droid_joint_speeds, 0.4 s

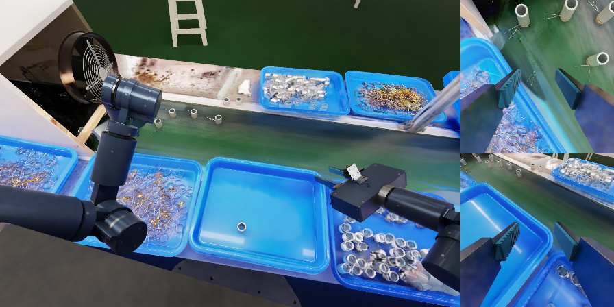R joints 119 -66 36 117 24 -63 -161, 490 -177 122, 53 56 -64, 72 -69 0, 48. L joints -107 -110 103 -106 42 116 -59, 497 455 70, 18 34 -92, 89 -45 0, 46. Torso joints 545. Base. Head 14 57. Camera 152 21 675, 52 12 -85, 24 -97 1

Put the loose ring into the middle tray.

[0.00, 0.00, 0.00, 0.00, 0.00, 0.00, 0.00, 0.49, 0.00, 0.04, 0.00, 0.03, -0.05, -0.03, -0.02, 0.49, 0.000, 0.000, 0.000, 0.000, 0.00, 0.00]
